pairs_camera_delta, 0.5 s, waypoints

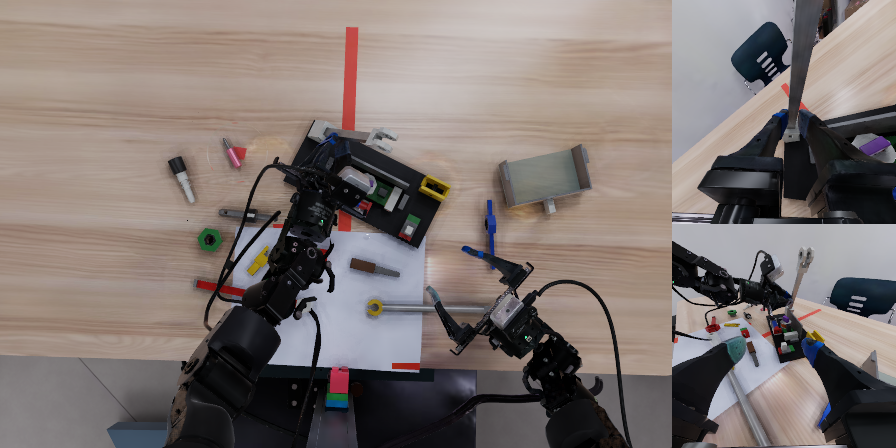R 161 66 1100, -74 -66 8, 67 -74 7, 69. L 3 -124 1138, 29 -89 34, 77 43 47, 12. Camera 1209, 0 -7 -100

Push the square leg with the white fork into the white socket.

R: position x=-8 y=+0 z=-4 rotation rx=-1.9 ry=+3.8 rz=-2.8 grip=-21 | L: position x=-1 y=+2 z=+1 rotation rx=-0.1 ry=+0.0 rz=-0.1 grip=+12
